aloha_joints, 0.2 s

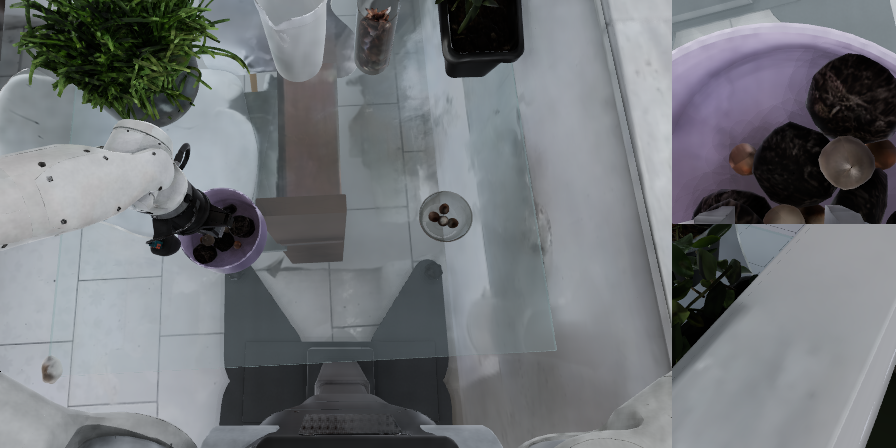R joints -13 -28 61 -45 10 37 80, 563 -500 409, 72 41 -56, 50 -87 1, 80. L joints 137 47 -104 -111 35 -43 -15, 319 242 99, -13 -10 -99, 22 97 -12, 29. Camera 157 12 855, 22 0 -97, 0 -100 0
[2.396, 0.829, -1.820, -1.936, 0.612, -0.747, -0.257, 0.36, -0.227, -0.493, 1.059, -0.791, 0.173, 0.646, 1.388, 1.00]

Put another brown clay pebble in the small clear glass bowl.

[2.382, 0.824, -1.793, -1.925, 0.664, -0.765, -0.220, 0.37, -0.227, -0.493, 1.059, -0.791, 0.173, 0.646, 1.388, 1.00]
